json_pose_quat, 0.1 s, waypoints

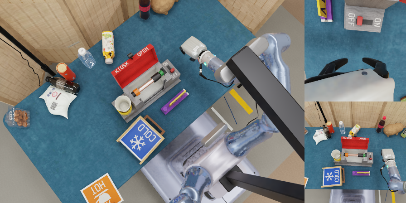R 447 -260 168, 0 0 -100, 100 5 0, 33, tips -2 74 130, 0 129 137, -11 89 83, -29 88 79, -49 93 78. L 156 548 62, 78 56 -29, 16 -61 -77, 33, tips 8 67 134, 10 122 141, 16 85 84, 33 86 78, 51 92 73. Camera 204 194 1292, 16 -15 -98, -66 -75 1
{"right": {"position": [0.447, -0.260, 0.168], "rotation": [0.000, -0.691, -0.723, 0.001], "gripper": 0.033, "thumb": [-0.002, 0.074, 0.130], "index": [0.000, 0.129, 0.137], "middle": [-0.011, 0.089, 0.083], "ring": [-0.029, 0.088, 0.079], "little": [-0.049, 0.093, 0.078]}, "left": {"position": [0.156, 0.548, 0.062], "rotation": [0.421, -0.793, 0.127, -0.423], "gripper": 0.033, "thumb": [0.008, 0.067, 0.134], "index": [0.010, 0.122, 0.141], "middle": [0.016, 0.085, 0.084], "ring": [0.033, 0.086, 0.078], "little": [0.051, 0.092, 0.073]}}

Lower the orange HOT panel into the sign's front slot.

{"right": {"position": [0.446, -0.260, 0.168], "rotation": [0.000, -0.690, -0.723, 0.001], "gripper": 0.030, "ring": [-0.029, 0.088, 0.080]}, "left": {"position": [0.144, 0.546, 0.063], "rotation": [0.434, -0.761, 0.194, -0.443], "gripper": 0.030, "thumb": [0.008, 0.066, 0.134], "index": [0.010, 0.123, 0.141]}}
